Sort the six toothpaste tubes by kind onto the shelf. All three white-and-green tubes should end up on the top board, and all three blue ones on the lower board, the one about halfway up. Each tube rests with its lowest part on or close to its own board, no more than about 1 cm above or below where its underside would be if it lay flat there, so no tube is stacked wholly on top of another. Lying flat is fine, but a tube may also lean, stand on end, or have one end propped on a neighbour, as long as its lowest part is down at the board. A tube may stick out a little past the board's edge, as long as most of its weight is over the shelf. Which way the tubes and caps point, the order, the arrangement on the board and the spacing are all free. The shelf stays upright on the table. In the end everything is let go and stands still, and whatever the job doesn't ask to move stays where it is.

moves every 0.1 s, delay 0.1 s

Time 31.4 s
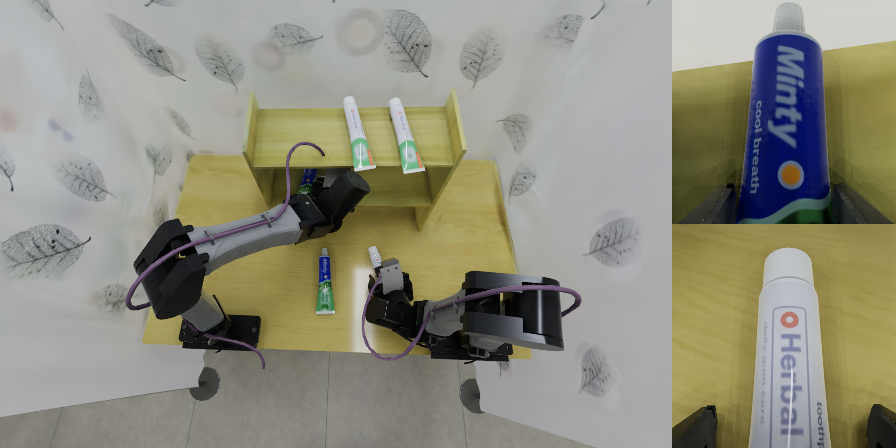C566 R528720310479559578596498527058 L499677358508557582599506486036

R497499503 L511501499499505496490
R497499503 L511501499499504496490
R497500502 L510501499499504496490
R497500501 L509501499499503496490
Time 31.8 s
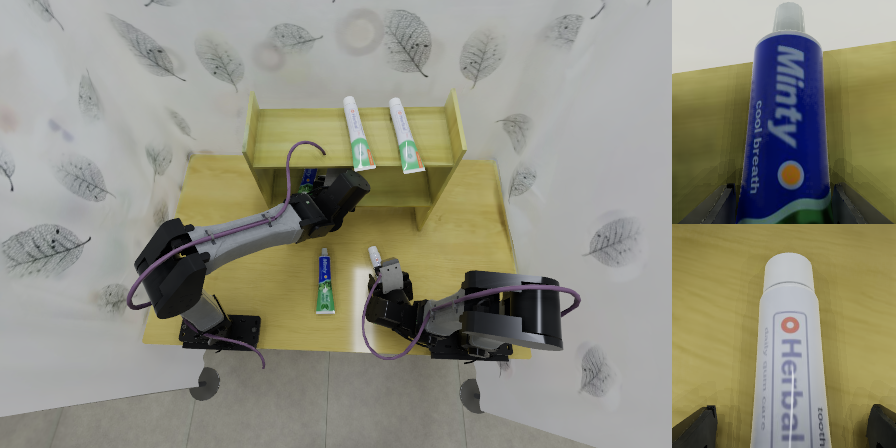C566 R528720311479558579596498527058 L501677358510557581599504484036

R498500501 L506501499499503497490
R498499501 L504501499
hold
hold
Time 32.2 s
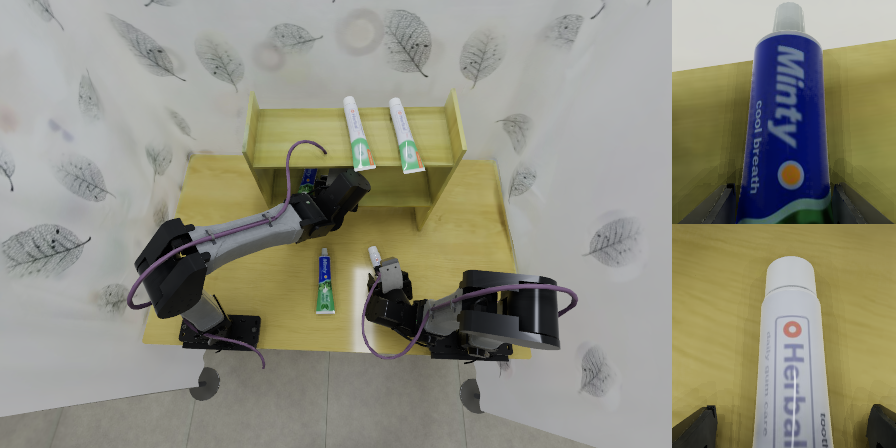C566 R528720311479558579596498527058 L502677357514557581598502482036

L498501500
L498501500
L498501500
L498501500
L498501500
L498501500
L498501500
L498501500
R499500499500500500460 L498501500500499501535
R499500499500500500460 L498501499500499501535
